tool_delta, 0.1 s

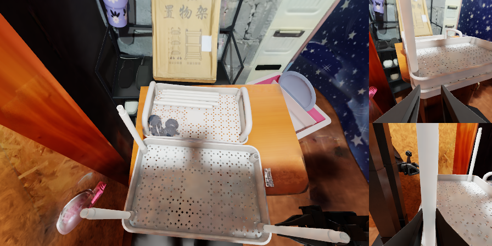R 236 462 -24, -100 -1 0, 0 0 100, 16. L -153 504 -87, 40 10 91, 91 1 -40, 29. Base. Camera 613, 1 86 50, 100 -1 0

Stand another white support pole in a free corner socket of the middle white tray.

R496500500500500500484 L500500500500500500501
